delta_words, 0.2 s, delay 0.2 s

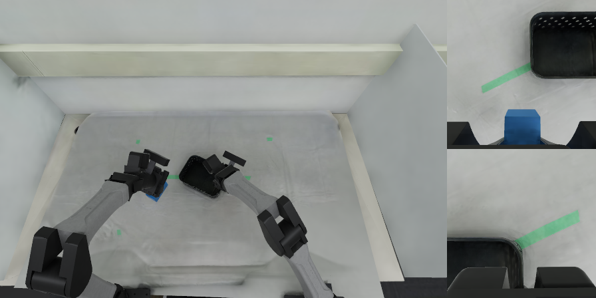R 8 939 344, 11 89 44, 89 11 -44, 4. L -250 857 299, 22 89 41, 89 -1 -45, 37. Camera 986, 1 87 49, 100 -1 0

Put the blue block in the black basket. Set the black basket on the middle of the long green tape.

R right 2 down 2 tipaway 0 close 4 L right 2 down 6 near 3 tipnear 1 close 37
